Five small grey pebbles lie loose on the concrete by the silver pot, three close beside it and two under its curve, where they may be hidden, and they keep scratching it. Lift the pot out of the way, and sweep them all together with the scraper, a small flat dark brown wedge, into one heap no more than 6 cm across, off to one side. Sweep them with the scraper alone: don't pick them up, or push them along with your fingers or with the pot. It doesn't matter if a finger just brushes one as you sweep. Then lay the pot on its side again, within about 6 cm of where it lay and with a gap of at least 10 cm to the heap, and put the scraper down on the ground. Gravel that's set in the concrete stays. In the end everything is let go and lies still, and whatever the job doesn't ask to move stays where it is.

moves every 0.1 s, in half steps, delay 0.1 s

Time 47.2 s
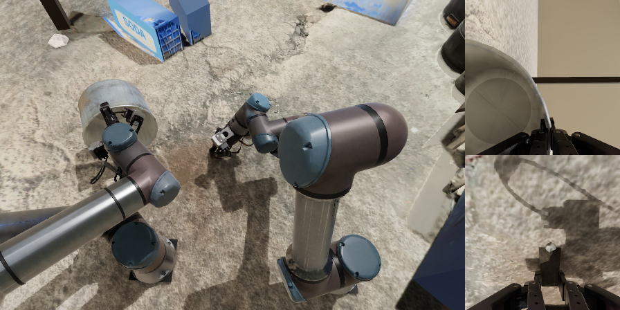C558 R484727393446583488525503403026 L400659398449502586499400502005

R541498511
R536498509
R537498508
R538498510500502500490
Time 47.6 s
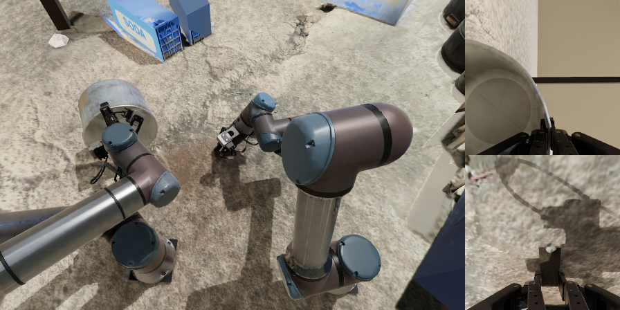C558 R488727394446583488525503403026 L400659398449502586499400502005

R541498511
R536498509
R537498511498502501490
R539498512497504499490
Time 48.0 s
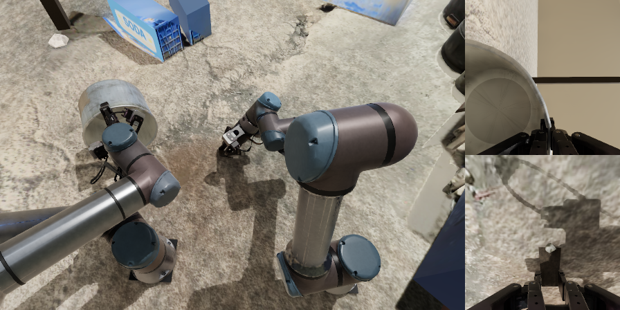C558 R494728396446583488525503403026 L400659398449502586499400502005

R542498513
R537498511
R538498510
R539498512498502501490
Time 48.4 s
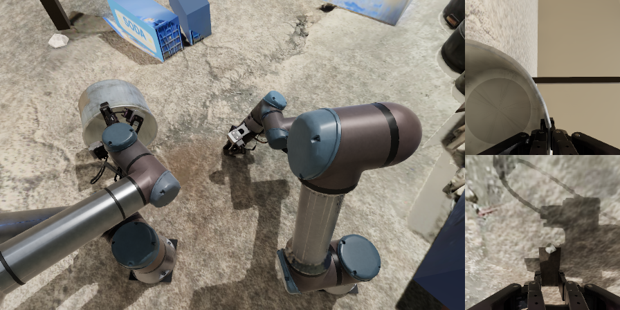C558 R498728397446583488524501403026 L400659398449502586499400502005

R542500513
R536498509
R538498510497502499490
R538498510
